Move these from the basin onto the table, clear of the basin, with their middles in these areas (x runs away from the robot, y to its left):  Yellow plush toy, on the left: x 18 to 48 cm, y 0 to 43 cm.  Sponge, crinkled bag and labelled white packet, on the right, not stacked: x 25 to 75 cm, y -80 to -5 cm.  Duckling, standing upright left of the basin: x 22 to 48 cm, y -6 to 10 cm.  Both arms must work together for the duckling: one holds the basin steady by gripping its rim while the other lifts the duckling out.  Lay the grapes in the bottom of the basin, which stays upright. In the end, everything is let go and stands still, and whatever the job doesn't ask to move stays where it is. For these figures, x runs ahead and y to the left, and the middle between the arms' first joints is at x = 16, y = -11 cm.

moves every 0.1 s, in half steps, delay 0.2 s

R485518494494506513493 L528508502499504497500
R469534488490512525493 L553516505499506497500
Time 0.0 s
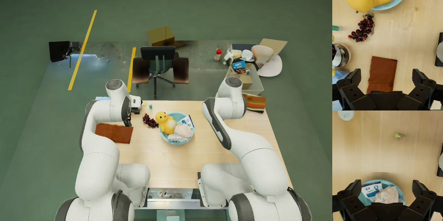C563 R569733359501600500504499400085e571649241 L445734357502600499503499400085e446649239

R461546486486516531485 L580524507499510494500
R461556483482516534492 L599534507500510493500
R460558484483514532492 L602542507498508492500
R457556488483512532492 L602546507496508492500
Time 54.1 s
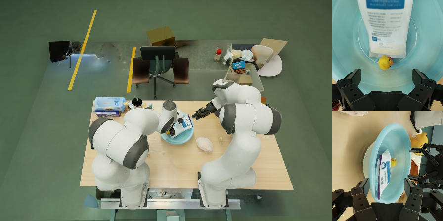C563 R546778378423556470447417481059e577652319 L502787362500600500536500407085e457643293

hold
hold
hold
hold
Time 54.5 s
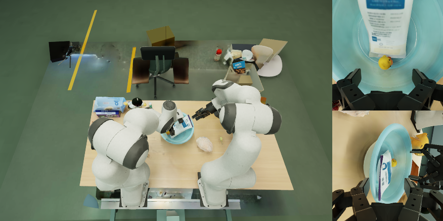C563 R547778377423556470447417480059e577652319 L502787362500600500536500407085e457643293

hold
hold
R483508500 L493522500500502500484
R467518499 L488544499500502500484
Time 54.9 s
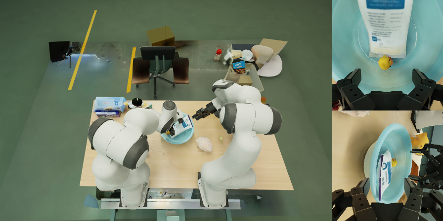C563 R547778378423556471447417481059e577653319 L502787362500600500536500407085e457643294

R458526493 L484564499500502500470
R457530488 L482584498498500499484
R472524488 L492590494498498496485
R484516491 L506588492496498492500
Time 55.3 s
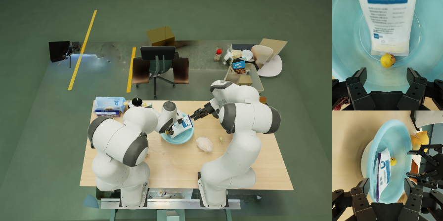C563 R543780378422556471448417481059e576653320 L499790363497600501535502406060e456644297

R495508497 L518580491496500492500
R497506498 L526570494497500493500
R497506498 L538550504
R497506498 L547534513
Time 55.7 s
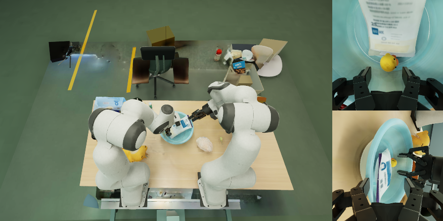C563 R540781377422556470448417481059e576653320 L497799362498600500535501406053e454647308

R498504499 L555524518
L557518522
L556518521
L554520520
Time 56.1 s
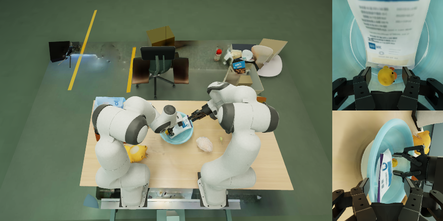C563 R540782376423556470447417480059e575653320 L503802364500600500536500407053e455650313

L555520523
L555522523
L542524517
L528526512
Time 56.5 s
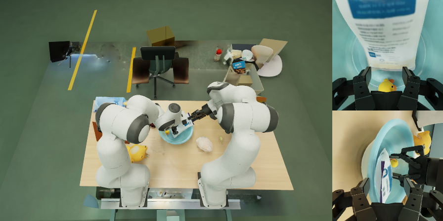C563 R540782376423556470447417480059e575653320 L510801366500600500535500406053e456651315

R507498505 L517528507
R512496508 L511528505
R518494512 L511526502
R525490517 L509526501
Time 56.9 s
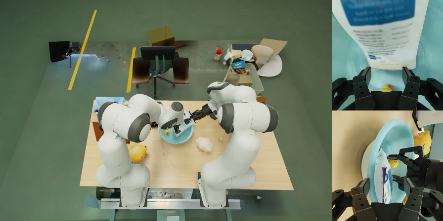C563 R540782377423556471447417481059e575653320 L513801368500600500535500407053e457652317

R520490516499500502460 L510524500
R514490515499498502460 L508520498
R510492510499498502460 L507516497
R507492507498496503460 L507512497
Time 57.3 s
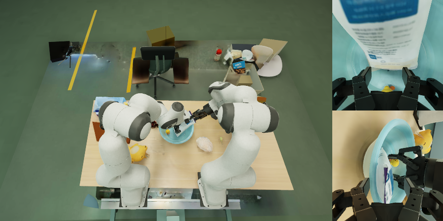C563 R542782378423557472446418481051e576653320 L513802369499600500536501407053e458653319

R504492505498496503473 L507506497
R502492504498496503482 L508502496
R502492504498496503489 L505500496
R502490504498496503490 L505498496
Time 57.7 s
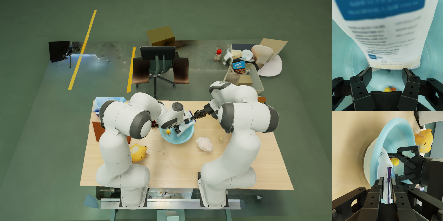C563 R543782378423557473446418481011e576654321 L513804369499600500536500407053e458654320

R499490502499498502490 L503498495
R497490501 L501498496
R496492499
R496492499
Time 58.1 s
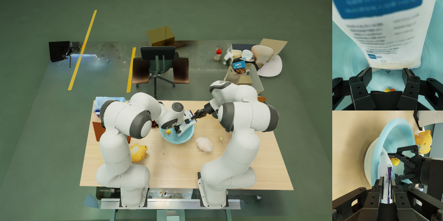C563 R544782379423556471447417480011e576654322 L514804369500600500536500407053e458655321

R496492499
R497494498
R497494498
R497494498
R497494498
R497494498
R497494498
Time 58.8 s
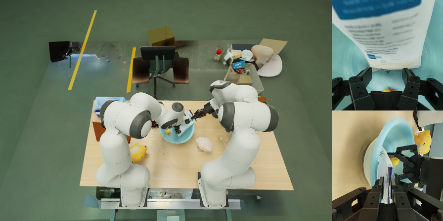C563 R544782379423556471447417480010e576654322 L514804368500600500536500407053e458655321

R497494498 L491476496
R497494498 L483456493
R504466501 L462440484
R512440503 L440426478
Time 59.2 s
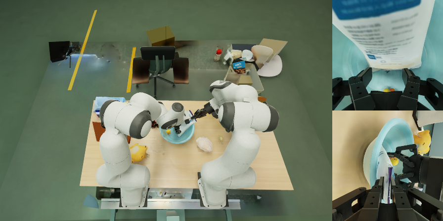C563 R544781379422556471448417481010e576654321 L514804368500600499536499407053e457654320

R526420508 L424428477504504505500
R535412512 L412440476504504508500
R543418515 L412454473503502509500
R546438514 L421464477502502508500
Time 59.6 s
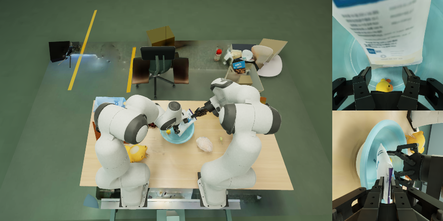C563 R543773379422554469449416481010e576652318 L511798365504600498536497407053e455650313

R545462512502502494490 L440470488503502507500
R544480511502500494490 L455474496504502505500
R540490508502500494490 L466478501504502505500
R538496509502500494490 L471480504
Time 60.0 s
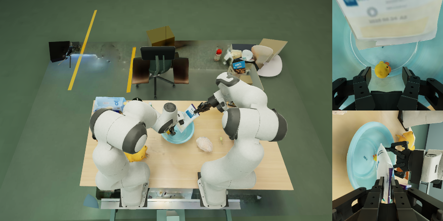C563 R546760380421553470450415481010e577648311 L504795362502600498536498407053e455646305

R536498510502502494490 L472480505
R535498509503502492490 L474480506
R535498509503502492490 L474482506
R535498509503502492490 L479484505
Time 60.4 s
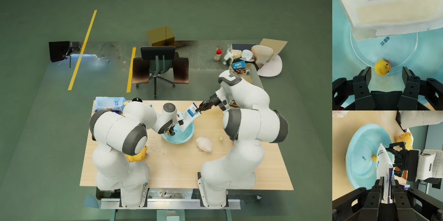C563 R548757381421553470450415481010e577648310 L503794362502600498536498407053e455646303

R532500510502502494490 L487488501
R530506509502502494490 L496494499
R529512508502502494490
R527516506503502492490 L504502498
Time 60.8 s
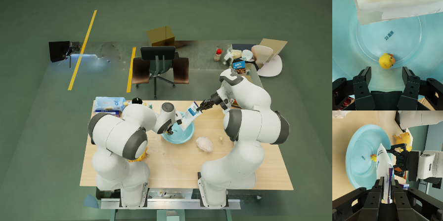C563 R549754381421553470450415481010e577647309 L500792362500600500535500406053e455644300

R525516505503500492490 L506504499
R522514507503502495490 L504504501
R513512509 L504504501
R506512509 L504504501
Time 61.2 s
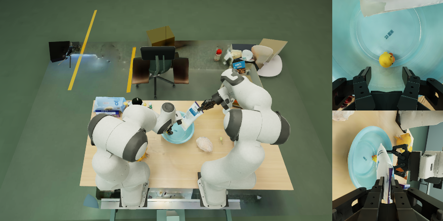C563 R551755381422554470449416482010e578647309 L500792362499600500535501406053e456644299

R499510504 L504504501
R496508502 L504504501
R497506501 L504504501
R497506501 L504504501
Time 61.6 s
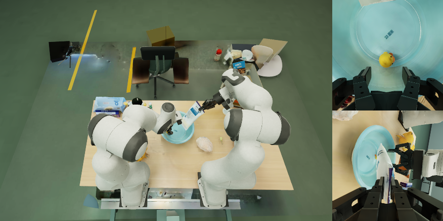C563 R553755382422556471447417481010e578647308 L500792362499600500535501406053e456644299

R500506500 L504504501
R500506500 L504504501
R501506498 L504504501
R500504500 L504504501
